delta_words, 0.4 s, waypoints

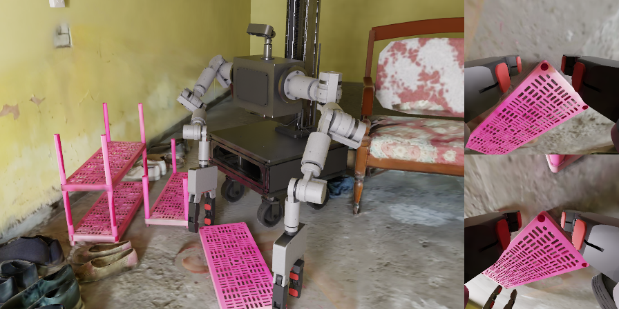R -145 987 1707, -4 97 -23, 53 21 82, 106. L 195 989 1175, 0 100 0, -57 0 -82, 106. Camera 1042, 0 34 94, 100 0 0

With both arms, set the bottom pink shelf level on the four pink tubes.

R left 1 down 8 away 1 tipaway 0 close 1 L right 1 down 8 tipaway 0 close 1
